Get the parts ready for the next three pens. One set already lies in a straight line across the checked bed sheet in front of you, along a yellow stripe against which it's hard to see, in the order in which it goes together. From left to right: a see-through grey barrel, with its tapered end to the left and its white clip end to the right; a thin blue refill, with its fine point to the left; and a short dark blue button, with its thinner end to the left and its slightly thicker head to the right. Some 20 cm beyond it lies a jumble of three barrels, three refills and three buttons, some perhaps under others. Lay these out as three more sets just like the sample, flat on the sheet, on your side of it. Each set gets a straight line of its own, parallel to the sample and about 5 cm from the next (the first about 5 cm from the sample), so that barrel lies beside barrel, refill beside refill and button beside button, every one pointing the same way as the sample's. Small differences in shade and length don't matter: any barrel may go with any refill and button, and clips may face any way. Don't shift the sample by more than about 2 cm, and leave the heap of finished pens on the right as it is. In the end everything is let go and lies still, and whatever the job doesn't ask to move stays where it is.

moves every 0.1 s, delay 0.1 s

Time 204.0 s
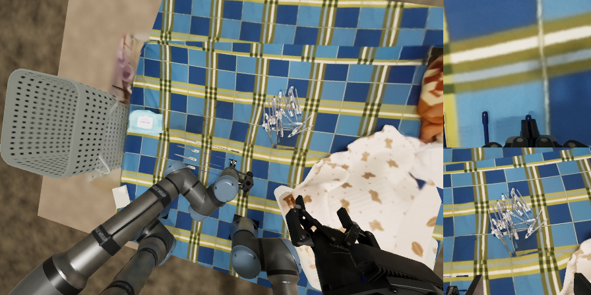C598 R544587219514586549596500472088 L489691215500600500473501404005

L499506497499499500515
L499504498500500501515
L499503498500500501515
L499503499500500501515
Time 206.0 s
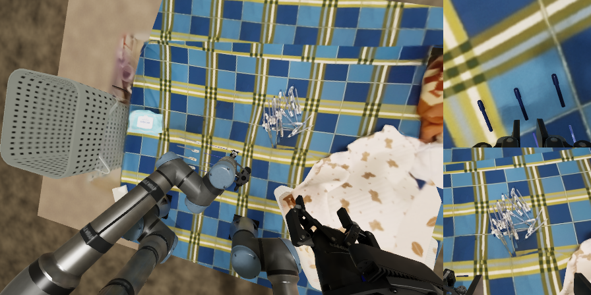C598 R544587219514586549596500472088 L486683233500600500434500425020

L477497609500574500500
L476499612500576500500
L476500615500578500500
L475500618500580500500
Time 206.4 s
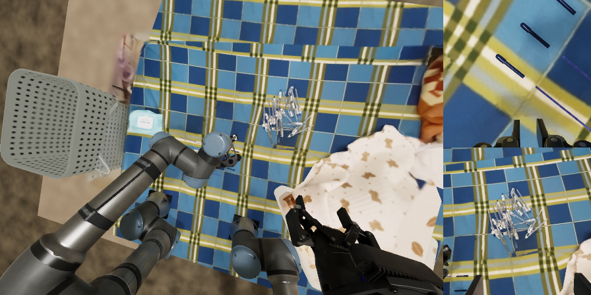C598 R544587219514586549596500472088 L482682256500600500404500471020

L475500619500581500500
L474500620500581500500
L476502610500575500500
L478504600500568500500
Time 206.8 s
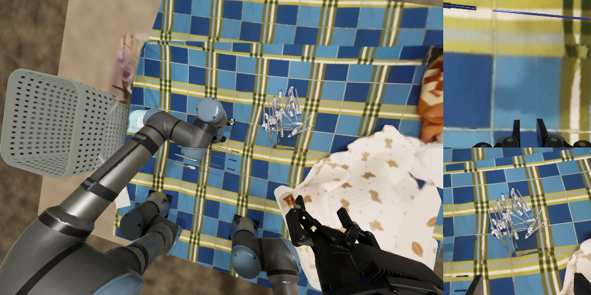C598 R544587219514586549596500472088 L478682278500600500403500522020

L482509578500553500500
L487514556500537500500
L491519534500522500500
L495523518500512500500
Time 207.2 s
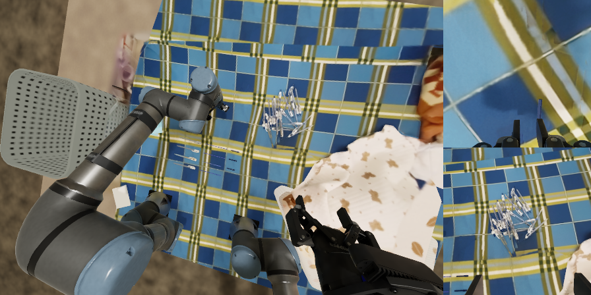C598 R544587219514586549596500472088 L474685299500600500425500566020

L497524510500506500500
L498524505
L499520503
L499517501
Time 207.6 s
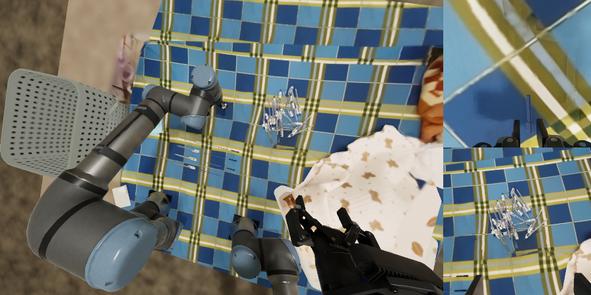C598 R544587219514586549596500472088 L473689301500600500428500570020

L499512500
L499509500
L499506500
L499504500
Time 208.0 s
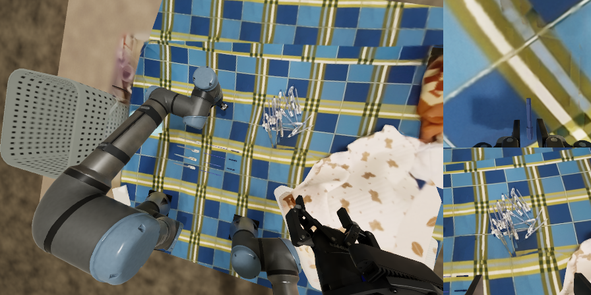C598 R544587219514586549596500472088 L473692301500600500429500570020

L499502500
L499502500
hold
hold
hold
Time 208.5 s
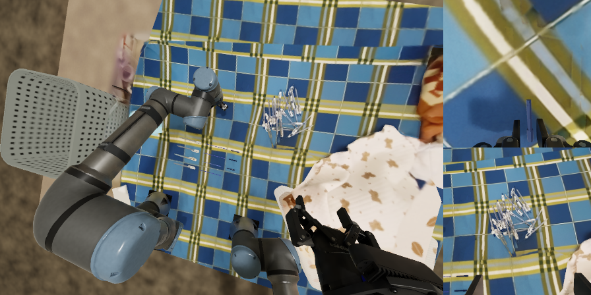C598 R544587219514586549596500472088 L473693301500600500429500570020

hold
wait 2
L500499500500499500480
L500499500500499500480
L500499500500499500480
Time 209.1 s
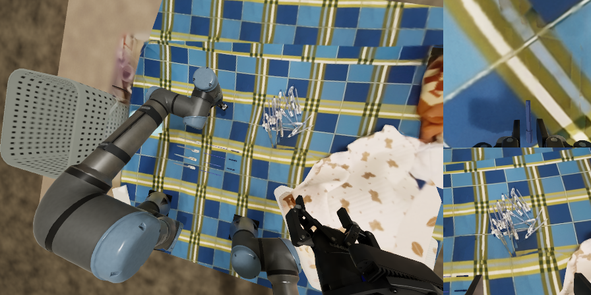C598 R544587219514586549596500472088 L473693301500600500428500570020

hold
L500499500500500500489
L500499500500500500495
L500497500500500500495
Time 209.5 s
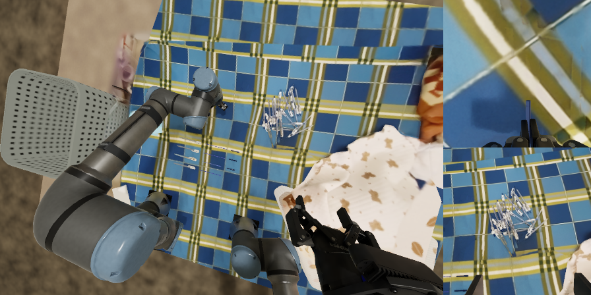C598 R544587219514586549596500472088 L473693301500600499428500569005

L500494500500501500495
L500485501
L500476501
L500472501
L500470501
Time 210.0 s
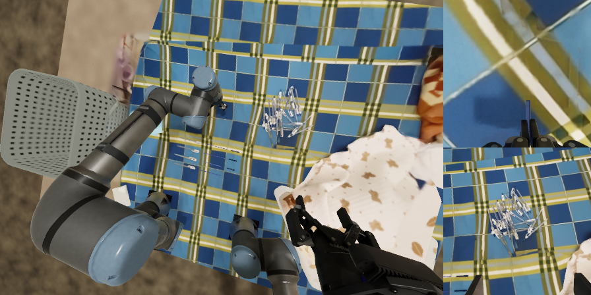C598 R544587219514586549596500472088 L473690301500600499428500570005

L500475501
L501480501
L501487501
L501492501
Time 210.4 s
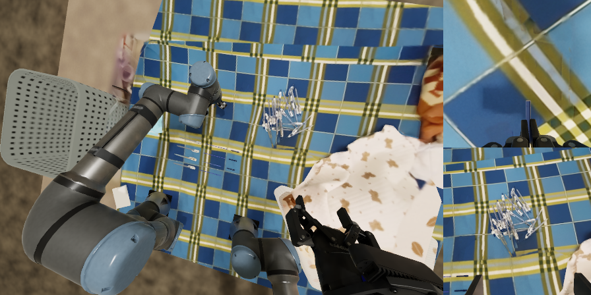C598 R544587219514586549596500472088 L473685301500600499428500570005

L501495501
L501497501
L500498501
hold
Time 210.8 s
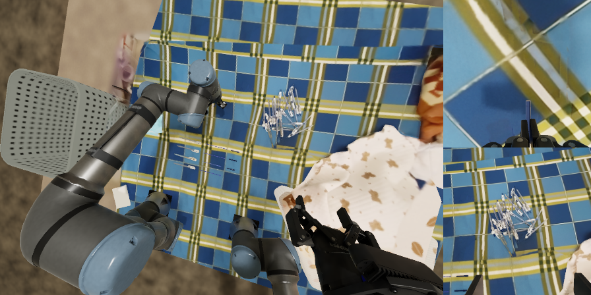C598 R544587219514586549596500472088 L473683301500600499428500570005

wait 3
L501501495500501500495
L501501490500503500495
L504501469500509500495
L507501448500515500495
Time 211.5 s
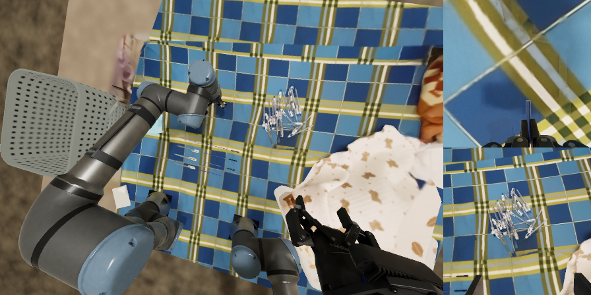C598 R544587219514586549596500472088 L473683300500600500430500571005

L511501426500522500495
L513501410500527500495
L514501400500530500495
L514501395500532500495
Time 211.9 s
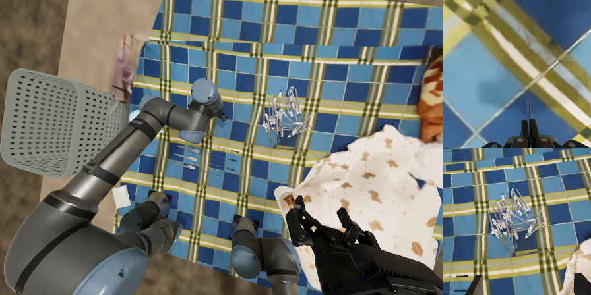C598 R544587219514586549596500472088 L475683282500600500444500583005

L514501392500533500495
L514501391500533500495
L514501390500533500495
L514501390500533500495
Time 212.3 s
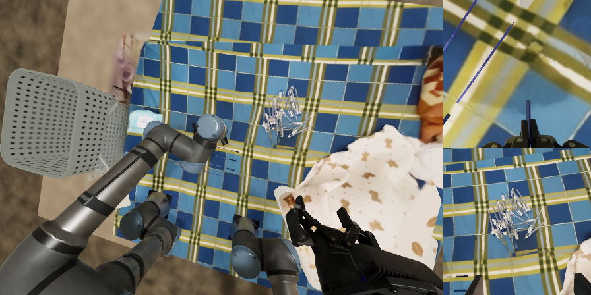C598 R544587219514586549596500472088 L478683260500600500465500594005

L514503390500533500495
L514505390500533500495
L514510391500533500495
L513514392499533500495
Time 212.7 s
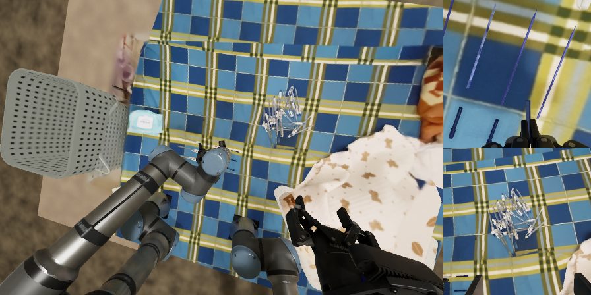C598 R544587219514586549596500472088 L482683231500600500495500600005

L511519403499530500495
L510523414499526500495
L507522436500519500495
L505521455500513500495
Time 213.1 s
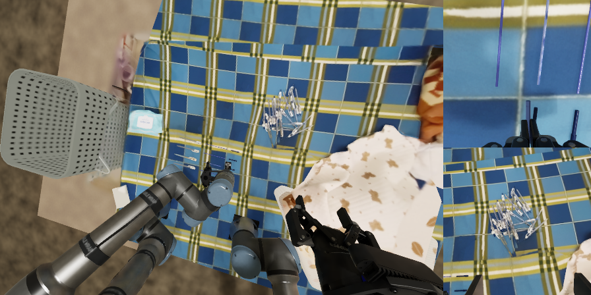C598 R544587219514586549596500472088 L485687210500600500517500599005

L502518472500508500495
L501515484500505501495
L500511492
L499509496
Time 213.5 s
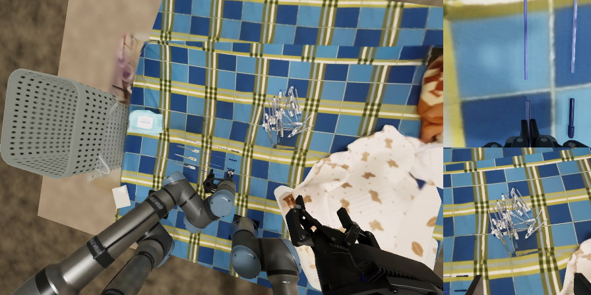C598 R544587219514586549596500472088 L486691202500600500526500597005

L499506497500500500515
L499504498499500500515
L499503498499500500515
L499502498499500500515
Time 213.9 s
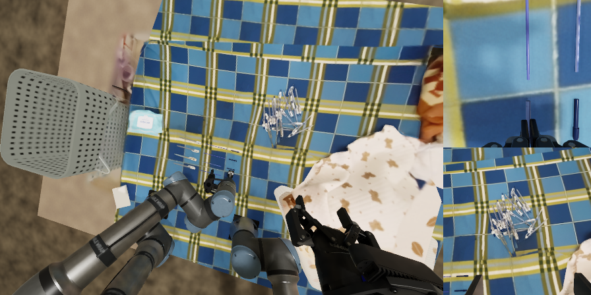C598 R544587219514586549596500472088 L486692202500600500526500596008

L499502499500500500509
hold
hold
hold
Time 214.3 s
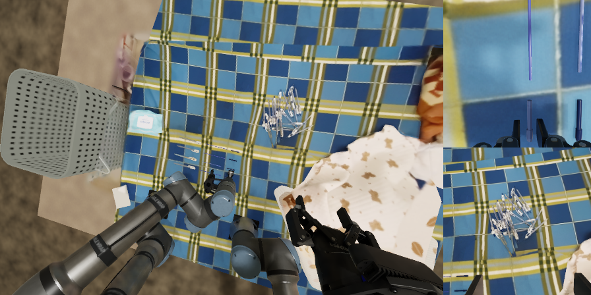C598 R544587219514586549596500472088 L485693201500600500526500596020

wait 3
L500492500
L501484500
L497457503
L494431507
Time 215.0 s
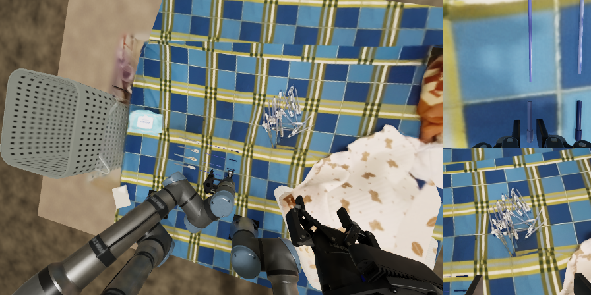C598 R544587219514586549596500472088 L485691201500600500526500596020

L477402524500500500540
L461381539500500500540
L445368554500500500540
L433361564500500500540
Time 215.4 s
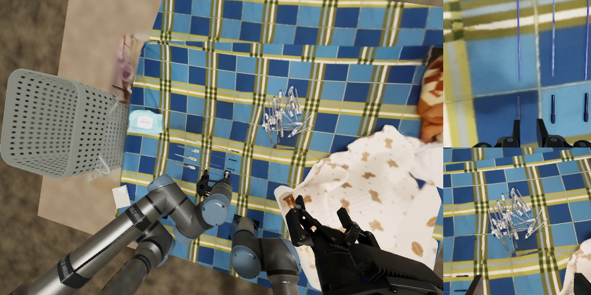C598 R544587219514586549596500472088 L481671206500600500526500596025

L433372563500500500540
L436385558500500500540
L451414543500500500530
L464439530500500500528
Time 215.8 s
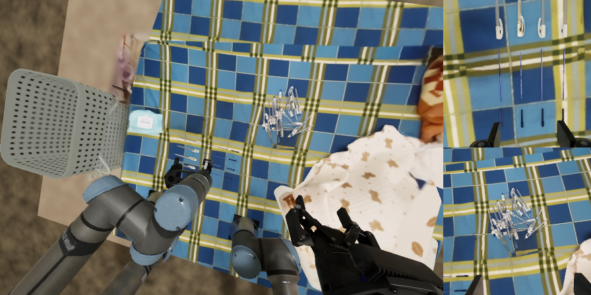C598 R544587219514586549596500472088 L465638223500600500526500596066

L478463518500500500522
L488479510500500500510
L494489505
L497494502
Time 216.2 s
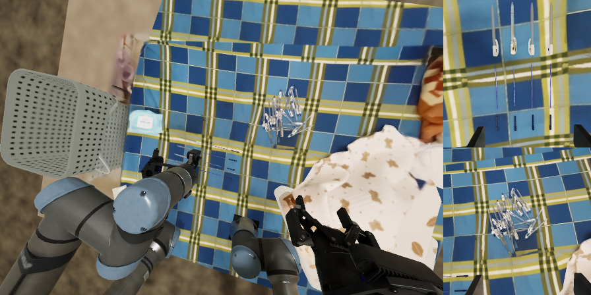C598 R544587219514586549596500472088 L460630228500600500526500596087

L499496501
L499498500
hold
hold
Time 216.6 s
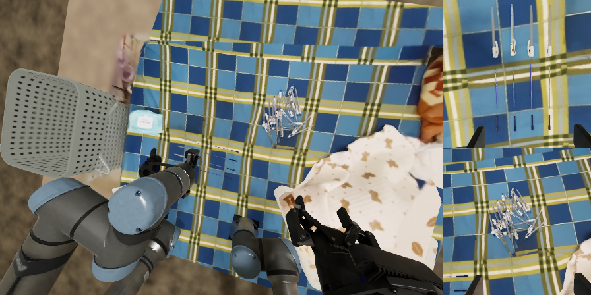C598 R544587219514586549596500472088 L459629228500600500526500596087

hold
hold
hold
hold
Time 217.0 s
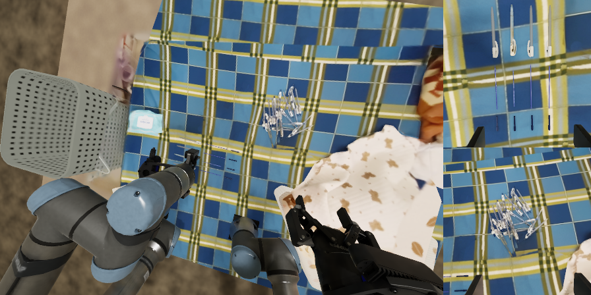C598 R544587219514586549596500472088 L459629228500600500526500596087

hold
hold
hold
hold
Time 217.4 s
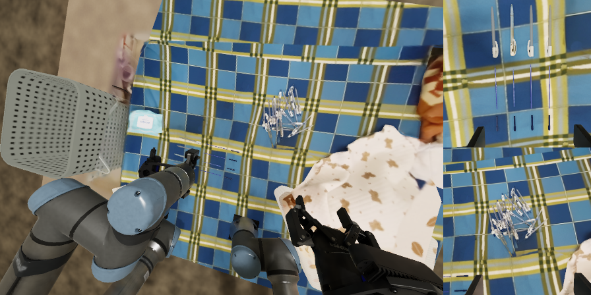C598 R544587219514586549596500472088 L459629228500600500526500596087

hold
hold
hold
hold
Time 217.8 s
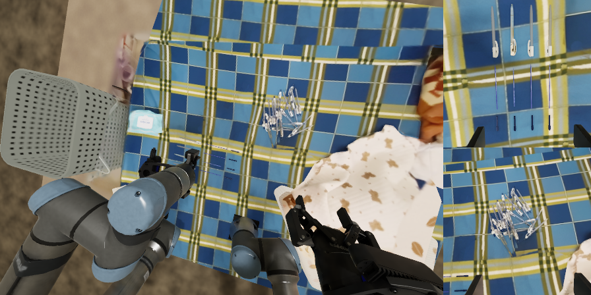C598 R544587219514586549596500472088 L459629228500600500526500596087

done
